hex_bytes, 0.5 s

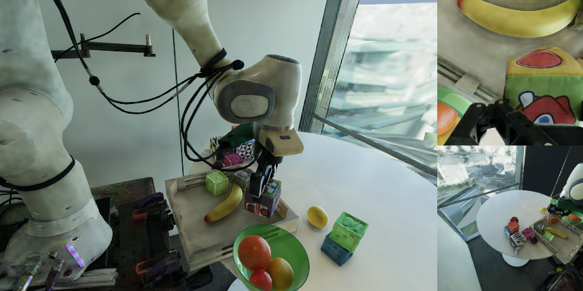R 132 392 452, 1 100 2, 54 -2 84, 71. Camera 488, 1 48 88, 100 -3 0

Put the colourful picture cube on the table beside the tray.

703B747207FE7FB5FDA56
